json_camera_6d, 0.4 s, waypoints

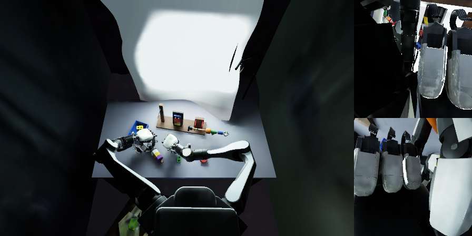R -20 204 1303, -22 66 72, 69 63 -36, 14, tips 43 96 71, 45 55 77, 22 79 11, 36 77 -2, 48 77 -19. L -172 197 1306, 47 76 44, 70 -63 33, 25, tips 21 -98 80, 21 -47 81, 16 -73 18, 32 -72 8, 49 -71 -4. Camera 1248, 0 -51 -86
{"right": {"position": [-0.020, 0.204, 1.303], "rotation": [0.688, -0.417, 0.594, 0.691, 0.626, -0.361], "gripper": 0.014, "thumb": [0.043, 0.096, 0.071], "index": [0.045, 0.055, 0.077], "middle": [0.022, 0.079, 0.011], "ring": [0.036, 0.077, -0.002], "little": [0.048, 0.077, -0.019]}, "left": {"position": [-0.172, 0.197, 1.306], "rotation": [-0.531, -0.153, 0.833, 0.704, -0.628, 0.333], "gripper": 0.025, "thumb": [0.021, -0.098, 0.080], "index": [0.021, -0.047, 0.081], "middle": [0.016, -0.073, 0.018], "ring": [0.032, -0.072, 0.008], "little": [0.049, -0.071, -0.004]}}

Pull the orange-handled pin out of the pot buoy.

{"right": {"position": [-0.022, 0.211, 1.312], "rotation": [0.684, -0.417, 0.598, 0.695, 0.621, -0.362], "gripper": 0.000, "thumb": [0.043, 0.096, 0.071], "index": [0.045, 0.055, 0.077], "middle": [0.022, 0.079, 0.011], "ring": [0.036, 0.077, -0.002], "little": [0.048, 0.077, -0.019]}, "left": {"position": [-0.172, 0.197, 1.306], "rotation": [-0.537, -0.156, 0.829, 0.703, -0.626, 0.338], "gripper": 0.010, "thumb": [0.020, -0.098, 0.080], "index": [0.021, -0.047, 0.081], "middle": [0.016, -0.073, 0.018], "ring": [0.032, -0.072, 0.008], "little": [0.049, -0.071, -0.004]}}
